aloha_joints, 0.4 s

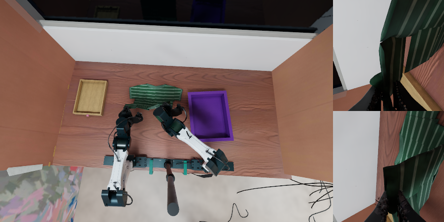R joints 51 97 82 -30 32 116, 360 42 240, 79 13 -60, -59 -12 -80, 11. L joints 0 51 35 -8 -6 86, 324 274 237, 90 13 -41, -40 -6 -91, 12. Camera 73 19 1164, 26 1 -97, 4 -100 0
[-0.008, 0.890, 0.606, -0.146, -0.107, 1.503, 0.12, 0.888, 1.695, 1.439, -0.531, 0.552, 2.026, 0.12]

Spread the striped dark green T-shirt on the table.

[0.009, 0.876, 0.571, -0.146, -0.103, 1.491, 0.00, 0.895, 1.666, 1.429, -0.551, 0.544, 2.037, 0.00]
